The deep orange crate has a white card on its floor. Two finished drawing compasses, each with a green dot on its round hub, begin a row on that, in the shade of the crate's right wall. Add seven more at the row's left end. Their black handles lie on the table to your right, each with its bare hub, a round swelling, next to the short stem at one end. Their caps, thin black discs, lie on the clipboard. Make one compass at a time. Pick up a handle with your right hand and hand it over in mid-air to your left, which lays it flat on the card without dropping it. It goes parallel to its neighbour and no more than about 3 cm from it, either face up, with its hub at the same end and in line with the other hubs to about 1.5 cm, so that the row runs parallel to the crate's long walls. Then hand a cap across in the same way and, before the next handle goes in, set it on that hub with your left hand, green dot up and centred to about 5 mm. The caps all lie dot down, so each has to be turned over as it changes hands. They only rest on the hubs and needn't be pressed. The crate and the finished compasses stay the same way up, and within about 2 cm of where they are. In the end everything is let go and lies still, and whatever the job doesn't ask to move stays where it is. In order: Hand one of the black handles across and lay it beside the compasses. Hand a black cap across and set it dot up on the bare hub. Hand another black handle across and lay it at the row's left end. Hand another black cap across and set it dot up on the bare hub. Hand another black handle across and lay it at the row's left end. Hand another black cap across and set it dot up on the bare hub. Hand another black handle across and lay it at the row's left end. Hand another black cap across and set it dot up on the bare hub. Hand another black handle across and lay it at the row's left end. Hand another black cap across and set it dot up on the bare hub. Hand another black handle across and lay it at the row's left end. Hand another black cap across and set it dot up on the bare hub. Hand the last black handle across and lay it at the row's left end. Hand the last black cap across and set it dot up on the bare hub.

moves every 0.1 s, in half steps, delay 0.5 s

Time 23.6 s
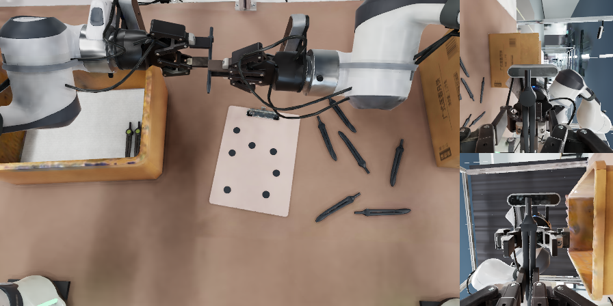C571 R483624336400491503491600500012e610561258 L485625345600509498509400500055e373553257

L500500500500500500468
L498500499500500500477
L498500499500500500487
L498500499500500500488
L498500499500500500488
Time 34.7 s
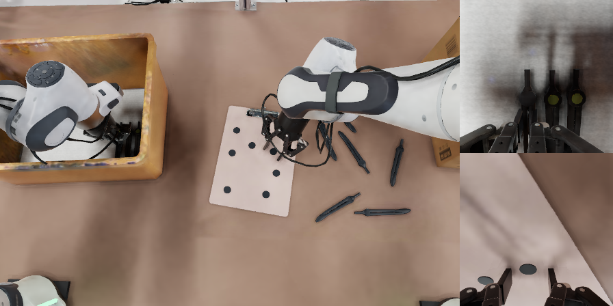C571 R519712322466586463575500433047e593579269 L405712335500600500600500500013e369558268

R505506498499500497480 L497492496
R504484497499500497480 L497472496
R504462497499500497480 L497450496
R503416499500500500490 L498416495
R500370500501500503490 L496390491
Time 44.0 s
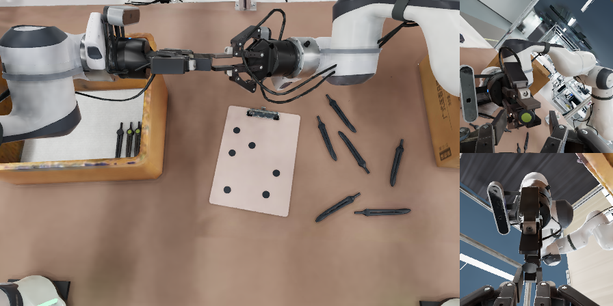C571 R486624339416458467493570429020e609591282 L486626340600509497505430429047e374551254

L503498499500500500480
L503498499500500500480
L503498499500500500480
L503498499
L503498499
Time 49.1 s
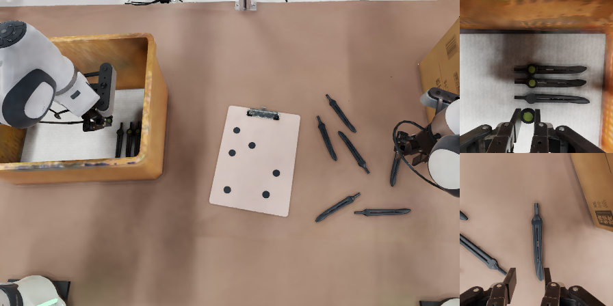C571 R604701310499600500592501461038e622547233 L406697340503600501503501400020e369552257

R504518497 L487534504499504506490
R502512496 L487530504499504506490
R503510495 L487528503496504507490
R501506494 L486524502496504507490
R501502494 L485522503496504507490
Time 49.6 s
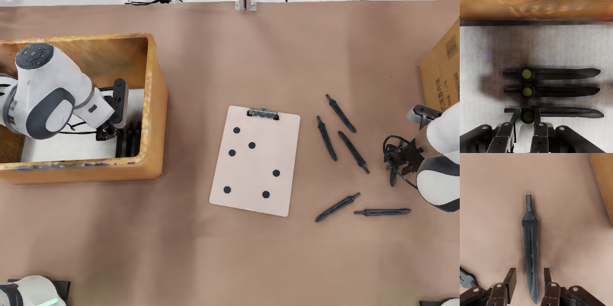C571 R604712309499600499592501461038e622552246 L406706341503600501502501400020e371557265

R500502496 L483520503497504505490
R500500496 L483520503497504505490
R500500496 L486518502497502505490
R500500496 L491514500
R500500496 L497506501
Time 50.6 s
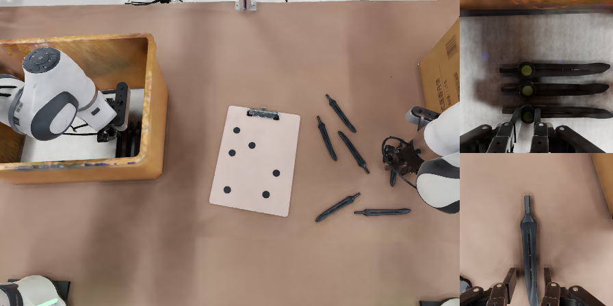C571 R604713309500600500592500461038e623553248 L405710341500600500501500400020e372559268

R502500496 L497496496
L499496497
L499496497
L499496497
L499496497
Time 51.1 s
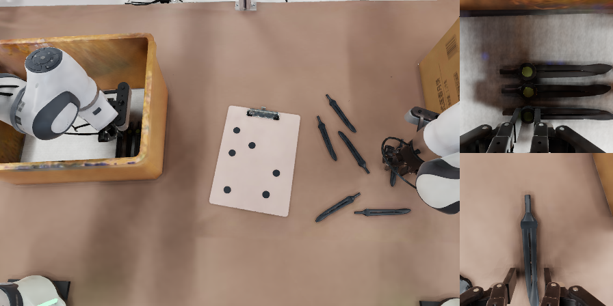C571 R604713309500600499592500461038e623553248 L405710341500600500501500400020e372559268

L499496497
L499496497
hold
hold
hold
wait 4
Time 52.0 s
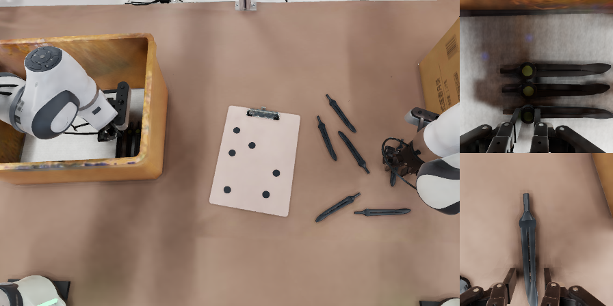C571 R604713309500600499592500461038e623553248 L405710341500600500501500400020e372559268

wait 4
R500498500502498501462 L502502501500500500514
R500500500502498501462 L502502501500500500513
R501500498500498500465 L502502501500500500513
R501500498500498500475 L502502501500500500506
R500500500500500500484
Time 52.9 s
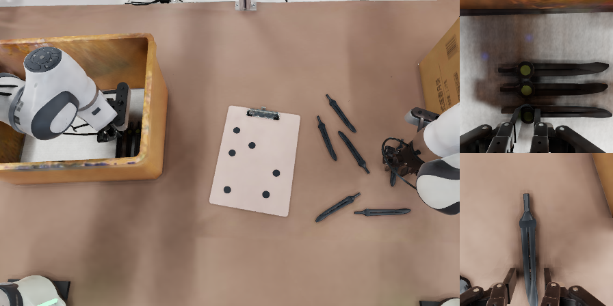C571 R604713309500600499592500461036e623553248 L404709341500600500501500400020e372558268

R502502501500500500488
R502478501500500500488 L502480501
R502454501500500500488 L501458503
R495404502499498502490 L500420500
R488364496497498505490 L500390500
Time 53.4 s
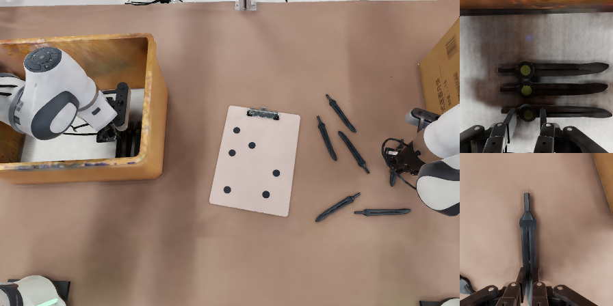C571 R604713309500600500592500461012e622552246 L404709341500600500501500400033e372558267

R464330500497496514490 L499348497499498497523
R443310502500494522490 L497320496499494493523
R408318509500490536490 L496302495498490486520
R376332515501488547490 L494294495497486479510
R343362521501484559490 L492296494496482473500
R325388530502482566490 L494298495496480469500
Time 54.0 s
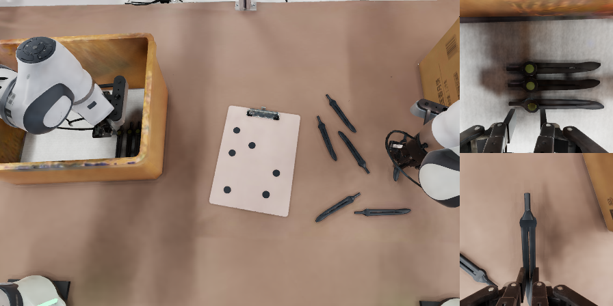C571 R601696311496600501592504461012e622548232 L405694342498600500502500400040e370553257

R315408538504482572490 L506302496494474463500
R310418542503482573490 L517304502492470458500
R307422548505482574490 L546322506485460445500
R305426553507482575490 L571340511480450438500
R304426559508484576490 L597384516472442432500
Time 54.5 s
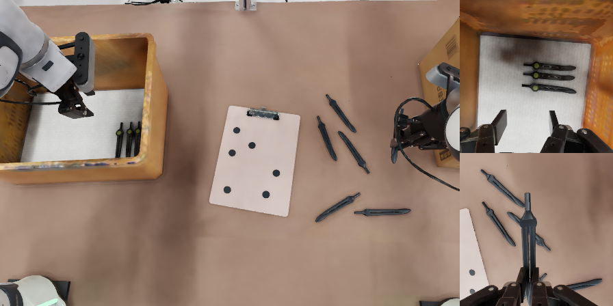C571 R578667314466594504589534469012e620544213 L403656341510600500517499401055e365545236

R305428562508484576490 L613420520466440431500
R305428565510486577490 L626460521459442430500
R304426568512488578490 L634484523454446432500
R303426570513490576490 L639502526450448432500
R303428570515492577490 L640510529445450432500
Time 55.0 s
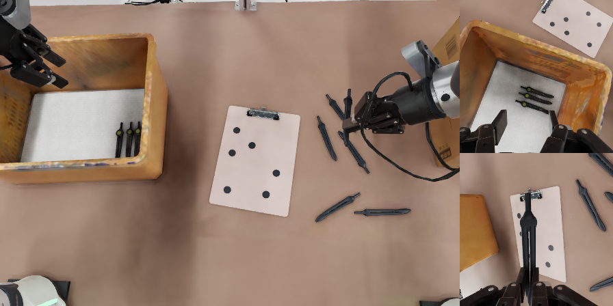C571 R548653319431572505570568479012e620544218 L412627340539592499539483410055e362544225

R311432568515494573490 L640512533442454433500
R322438567515496568490 L636514538439456435500
R348448564512498560490 L635514539436462436500
R371456560509500552490 L635512539433466437500
R406468553507502539490 L629510537436474441500
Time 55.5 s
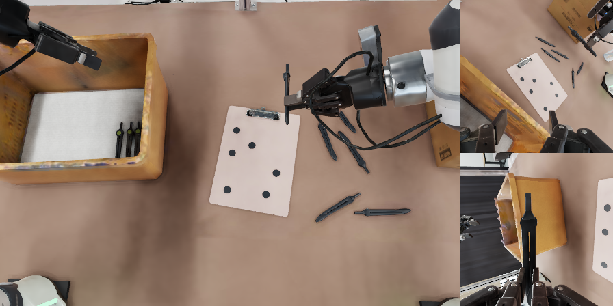C571 R511635326404529503529595492012e615549235 L439622339578562495548434442055e363544231

R432476546504502531490 L622510538440480445500
R456484538501502521490 L611506538457486460500
R471488530499502515490 L600504542473490473500
R480492526498502513490 L580500541488492485500
R485492521498504513490 L564498542494492490500
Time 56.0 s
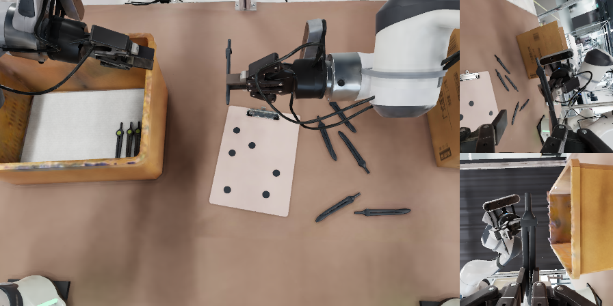C571 R488627332400500502500600500012e609555249 L465624340597524494523404484055e368547244

R486494520499504511490 L548500542498490495500
R486496520497502510490 L538504544499490497500
R487500516498502508490 L526506542500490500500
R489502512499500506490 L517506542500490500500
R494502508 L510506541500490500500
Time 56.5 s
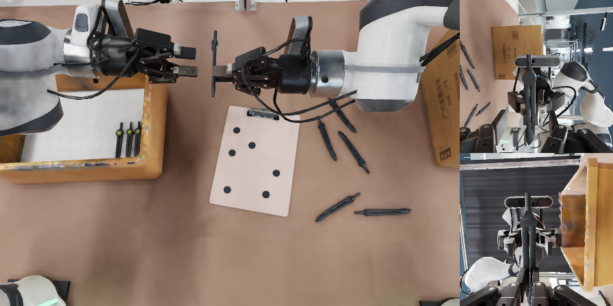C571 R485625334400495502495600501012e607559254 L481625339599509493509400499055e372551254

R498500504 L506508541498488499500
L507508539498488499500
R503496499 L505508538500490500500
R504496497 L506508532500492500500
R505498496 L504504522
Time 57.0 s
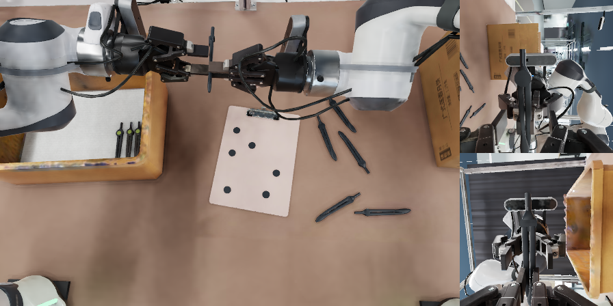C571 R483626336400491502491600500012e606560256 L485624340599509492509400499055e373552255

R505498496 L503502513
R505498496 L503500504
R505498496 L500500500
R505498496
R505498496 L497500496
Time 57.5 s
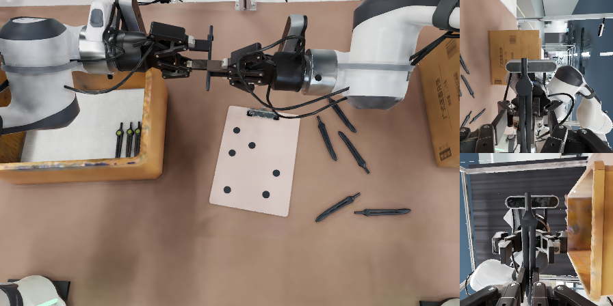C571 R483625337400491502491600500012e606561257 L485625345600509497509400501055e374552257

R505498496 L497500496
R505500496 L497500496
R505502496 L497500496
R505502496 L497500496
R504504497 L497500496
L497500496
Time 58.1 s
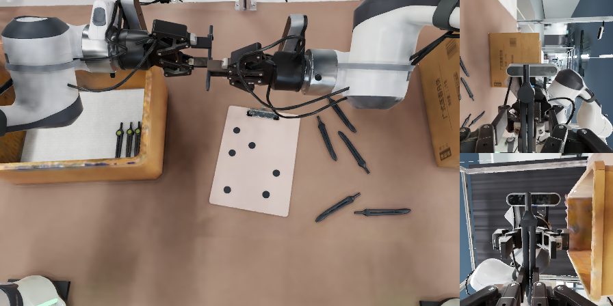C571 R483625337400491502491600500012e606561257 L486625345600509497509400501055e374553258

L497500496
L497500496
L497500496
L497500496
L497500496
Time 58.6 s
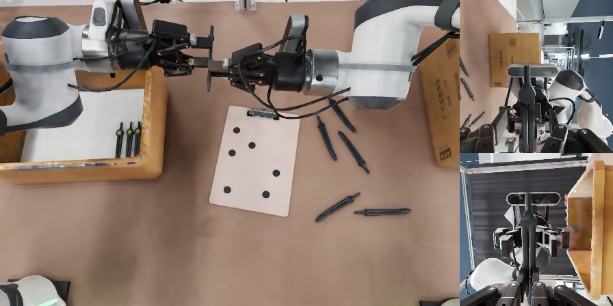C571 R483625336400491502491600500012e606560256 L486625345600509497509400500055e374553258

hold
L498498499
L498496499
L498496499
hold
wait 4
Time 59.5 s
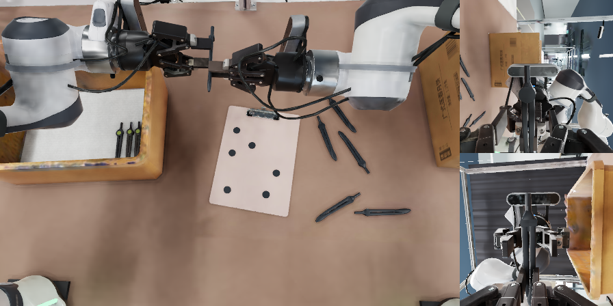C571 R484625336400491502491600500012e606560256 L486625345600509497509400500055e374553257

L499500502500500500460
L499500502500500500460
L500500500500500500460
L500500500500500500460
L500500500500500500468
L500500500500500500478
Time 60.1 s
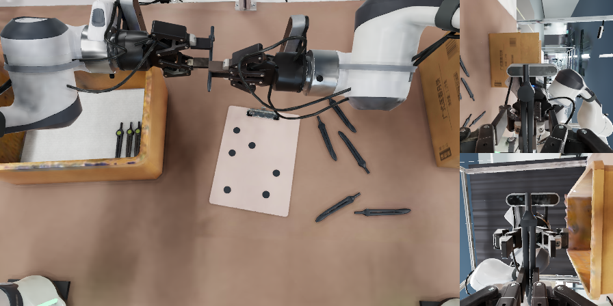C571 R484625336400491502491600500012e606560256 L485625345600509497509400500052e374553257

L500498500501500498488
L500498500501500498488
L500498500501500498488
hold
R498500499498500499526
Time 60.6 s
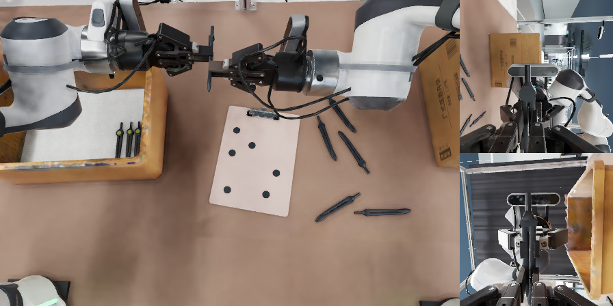C571 R484625336400491502491600500012e606560256 L485625345600509498509400500012e374553257

R498500499498500499526
R498500499498500499525
R499500502500502500517
R515502501498502499508 L479498498
R533504501 L458496499499502502490
R540518500495498488510 L429496493500502513490
R541528499491492478510 L408496487499502524490
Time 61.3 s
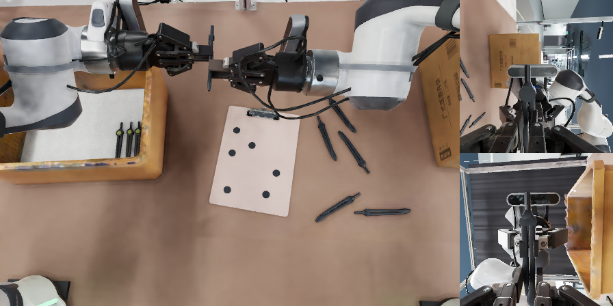C571 R483625336400491502491600500030e607560256 L485625345600509498509400500012e374553257

R530542498483488462508 L376494475498504544490
R520552501477488452500 L350490469497502559490
R508562506471488443500 L327488466497498572490
R500568509469488437500 L313486466496496579490
R494576512464490434500 L305486464497494581490
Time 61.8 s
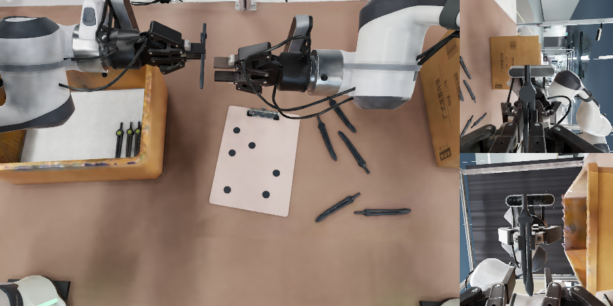C571 R487628336400495501495600498048e607560256 L478625346599511499511401499013e371551253

R490580515462494434500 L303490467499492582490
R488588519461498435500 L304498470499490582490
R486598522459502434500 L305506468499492582490
R486606524459506434500 L314534468497492581490
R486608524459508434500 L321560472497492581490
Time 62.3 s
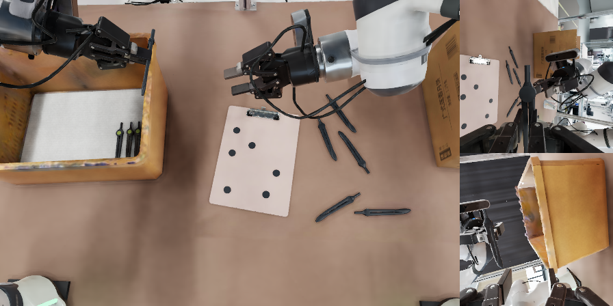C571 R492640335406531488533592481048e607560255 L448623341586550495550414497013e365545236

R485610521459512434500 L354604477499492573490
R485608517457514435500 L386638482498494566490
R487610516459520434500 L429666493501494552490
R487612516460522433500 L461680502501496541490
R488634514466522438500 L482688509503496533490
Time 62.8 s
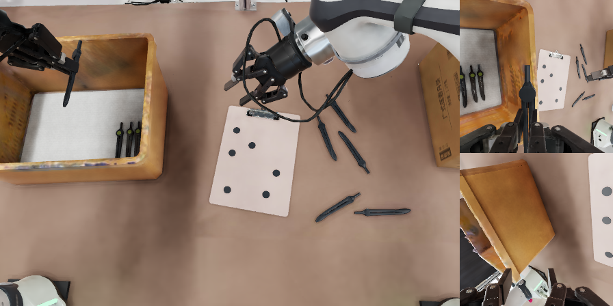C571 R494657337430567476570558458048e599566259 L409628335545589498589455498013e362544221

R486652513472522445500 L493690514503496529490
R486662511481514461500 L497690519502496526490
R487662507488506476500 L503688521502498523490
R489640504492500485500 L506676523503498521490
R490620502496498491500 L508666524503498517490
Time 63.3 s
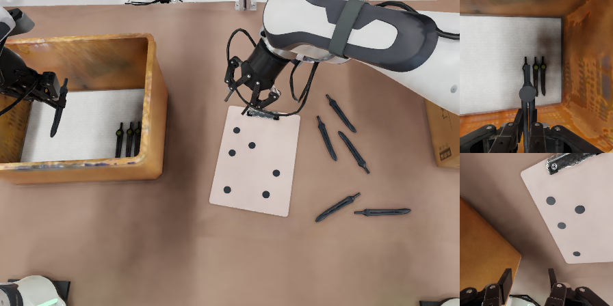C571 R494675339457584466577515438048e588580266 L397659331517598498598483500013e364544227

R490594502 L511640526503498513490
R488578501 L514620525503498508490
R487560498 L513592527504498506490
R487550498 L511572530504498505490
R488542496 L511550530
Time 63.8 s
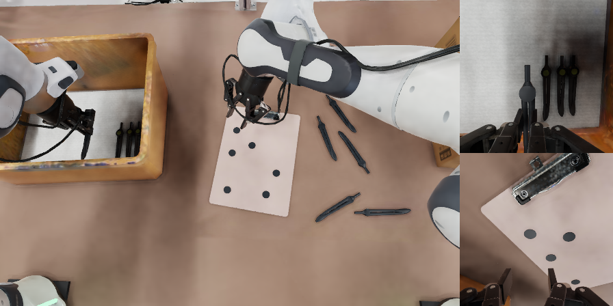C571 R494699340465586463574501433048e581595272 L396690331504600498600496500013e366547244

R489538495 L512534529
R490534493 L511524526
R489532490 L511518526
R489530490 L511514526
R489528490 L510512525
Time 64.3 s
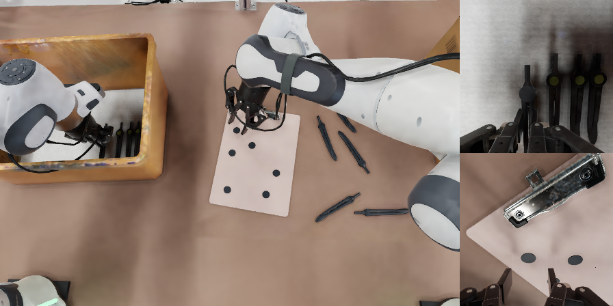C571 R494708341466586463573499432048e580602274 L396708330501600497600499501013e366553260

R488526492 L510510525
R488524492 L508508524
R488522492 L508508524
R491522491 L508506524
R491522491 L509506522
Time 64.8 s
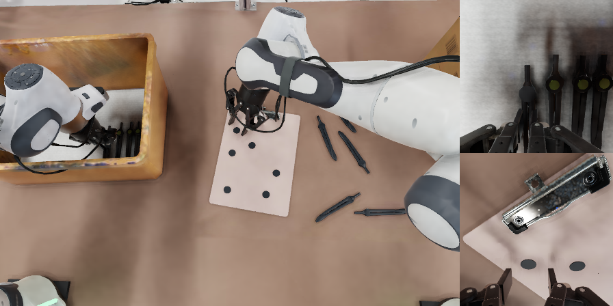C571 R494710341466586463573499432048e579603274 L397710330501600497600499501013e367555264

R491520491 L506506514
R496516495 L503504508
R498508499
hold
hold
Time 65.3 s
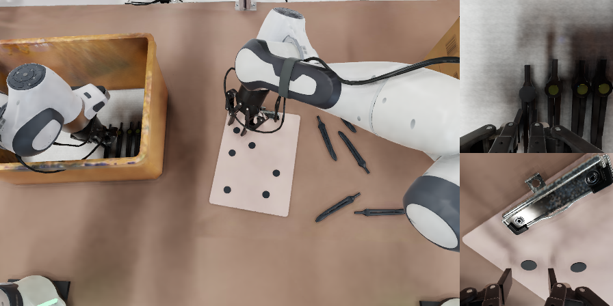C571 R493711340467586463574499432048e579604274 L398711333500600499600500501013e367556265

hold
hold
hold
hold
hold
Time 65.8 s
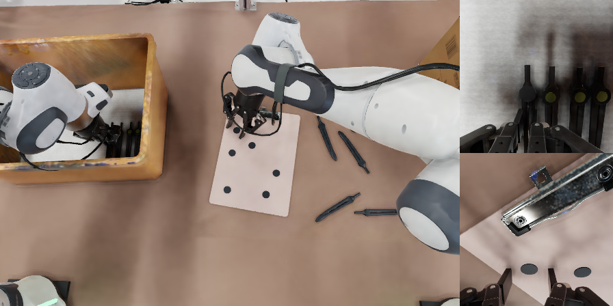C571 R493713340468587463575500434048e578606274 L398712334500600499600500501013e368557266

hold
hold
hold
hold
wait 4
L500500496
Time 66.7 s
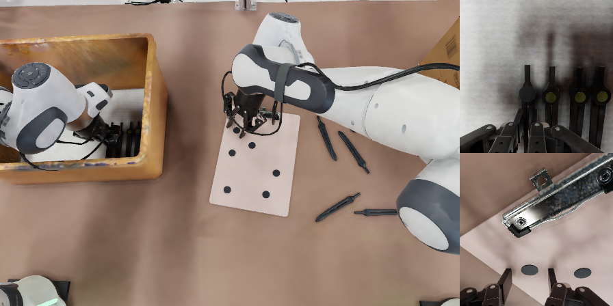C571 R493713340467587463575500434048e578606274 L398711334500600500600500501013e368557266

L500500496
L500500496
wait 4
R503500499500500500460 L500500500500500500514
R503502499500500500460 L501500498500500500509
R503504499500500500460 L500500500500500500509
R503506499500500500464
R504506500500500500473
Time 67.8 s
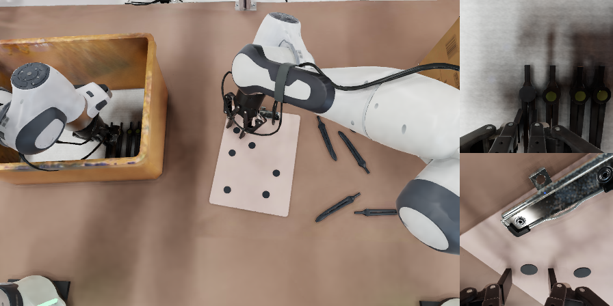C571 R493713340467587463575500434047e578606274 L398711333500600500600500501013e368556265

R504508500500500500480
R504486500500500500480 L500480500
R504464500500500500480 L500458500
R504418500 L498422499
R504372500500500504490 L496394495
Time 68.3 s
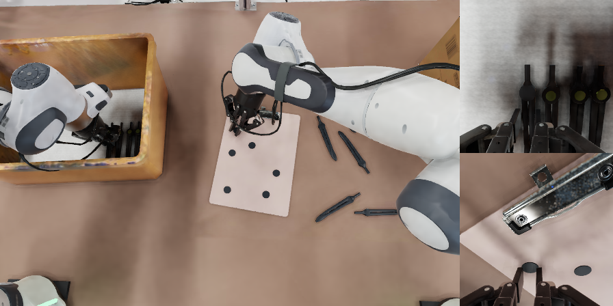C571 R492712340467586462575500434020e578605274 L398711333500600500600500501021e368556264

R503328499501502516490 L493354492496502498500
R505302496501506525490 L492326489497504496500
R505294489500510545490 L491308487496506489535
R508296479499512560490 L493298487497510483535
R510322476499518573490 L495296488498514477531
R513350475500522579490 L496298491498516472522
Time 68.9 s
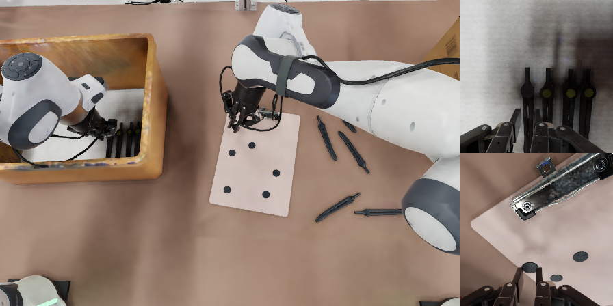C571 R491700341465586463575503434020e581599273 L399699335500600501600500502021e367552255

R513376475501522581490 L505302494499520466512
R510394476501520581490 L516304499499524462500
R504400484502514584490 L552316504502532447500
R498400490503508587490 L585328510504538435500
R494396495506500590490 L627366515510544422500
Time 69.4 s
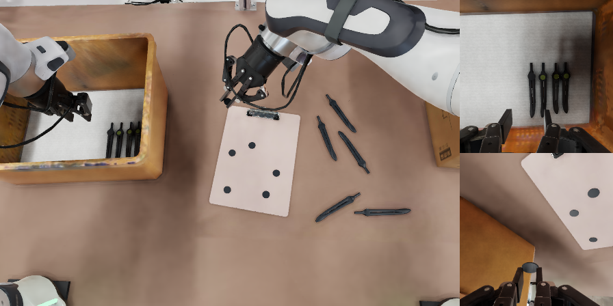C571 R488663341431563465563529428020e592579269 L397663334507600501600493498053e365544230

R488394505510496595490 L655402521514546415500
R486404513510496590490 L677446523519546413500
R485414521510496586490 L688476528524544413500
R484426528506498572490 L692498533531538413500
R486434531505500561490 L691512539535532414500
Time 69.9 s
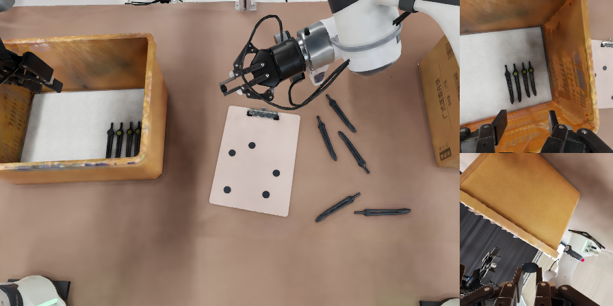C571 R488644337406515470533557425020e605573270 L405629334538593502591463481056e362544217

R489448530502500544490 L687520543539524414500
R494458529502500532490 L683520546541518415500
R498468526501500521490 L670520546539512423500
R501476525500500513490 L659516545537508431500
R502482523501500507490 L635508544526504453500
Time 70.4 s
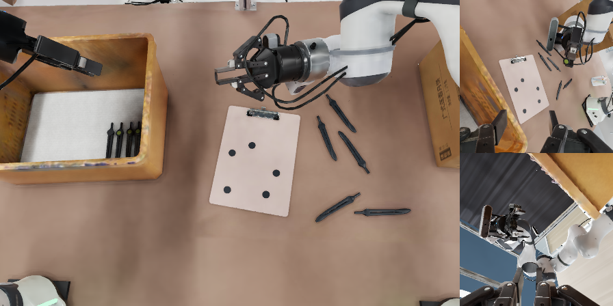C571 R486629335411469467502570429020e609583278 L440621334582557497549427452056e362544225

R503484521 L617504544518500469500
R503486520 L590498539511500483500
R503488517 L572496535507498490500
R503492515 L555498533505496494500
R502496510 L546502533505494496500
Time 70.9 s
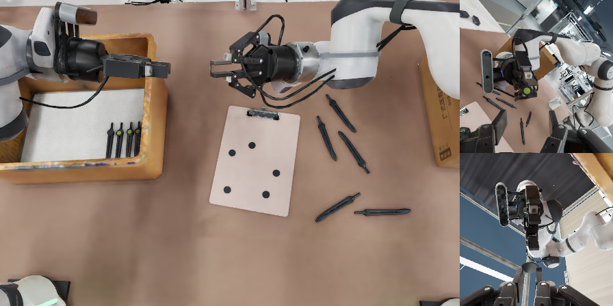C571 R485626337415459467494570429020e608589282 L470625336599516496509427433056e368547243

R500500504 L533506532502494496500
L524508532502494496500
R500502496 L518510531502494496500
R501502494 L515508532504494497500
R500500496 L516508531504494497500
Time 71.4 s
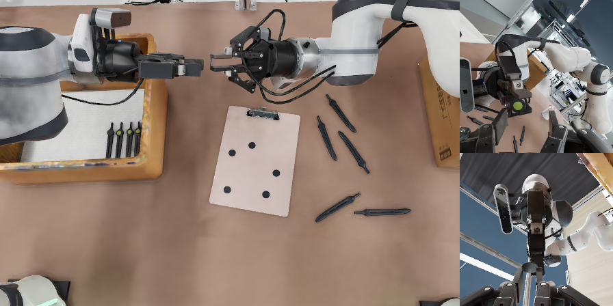C571 R485624339416457468491571430020e608591282 L482624336599510495503429430056e373550251

L514506530504494497500
L514508525
L512508517
L506504510
L502502505
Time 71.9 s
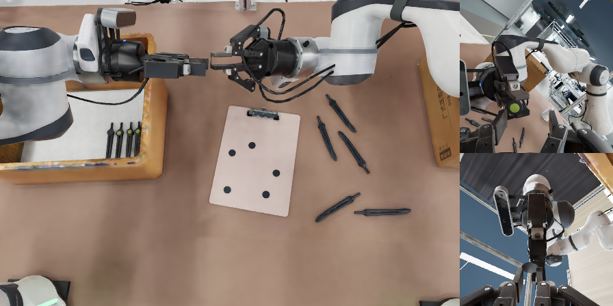C571 R485624339416457467492570429020e609592283 L484624338599509495503429430056e374551252

L497498501
L496496498
L495498497
L495498497
L495498497
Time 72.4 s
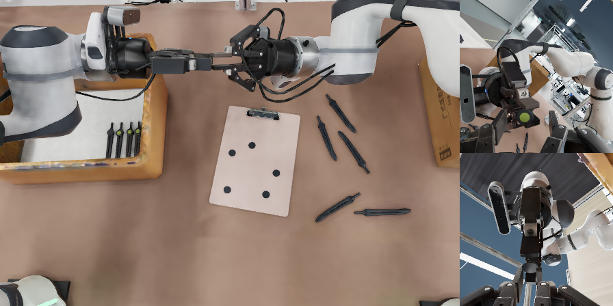C571 R485624339416457467492570429020e609592283 L486626341600509497504430429056e375552254

L496498495
L497498496
L498498495
L498498495
L498498495
L497498496
L497500496
L497500496
L497502496
L497502496
hold
L498500499497500501460
L500500500498500499460
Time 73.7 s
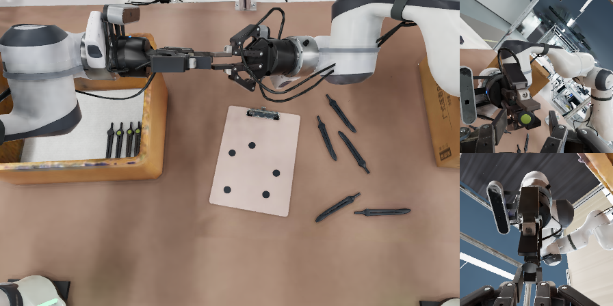C571 R485624339416457467492570429020e609591283 L486625341600509497504430429056e375551254

L500498500498500499460
L500498500498500499460
L500498500498500499468
L503498499498500499478
R501504503 L503498499498502499480
